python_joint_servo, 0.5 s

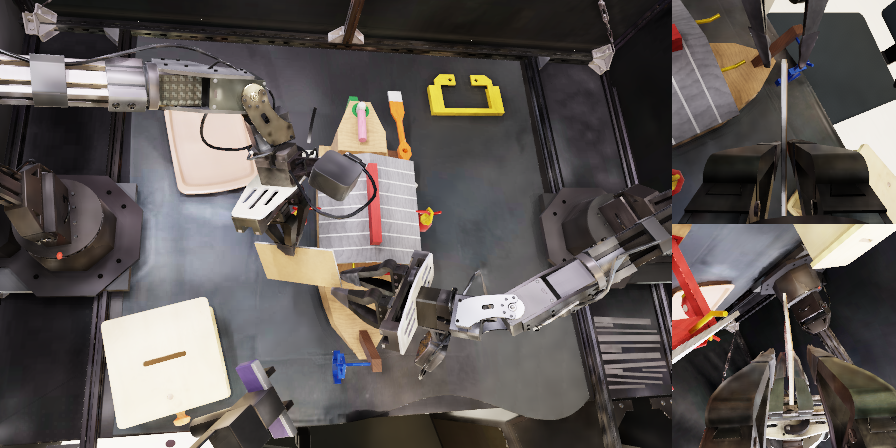R joints 26 12 10 -67 40 -62, -126 64 208, 26 81 -52, -75 51 42, 25. L joints 10 -13 28 -43 68 49, -74 135 216, -60 -31 -74, -76 50 42, 3. Camera -255 197 861, 31 -18 -93, -4 -98 18
right.servo_j([0.451, 0.207, 0.182, -1.166, 0.704, -1.084])
right.gripper.move(0.025)
left.servo_j([0.172, -0.221, 0.483, -0.756, 1.187, 0.862])
left.gripper.move(0.003)

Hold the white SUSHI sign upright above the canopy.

right.servo_j([0.492, 0.090, 0.237, -1.145, 0.774, -1.087])
right.gripper.move(0.034)
left.servo_j([0.172, -0.221, 0.483, -0.757, 1.188, 0.862])
left.gripper.move(0.000)
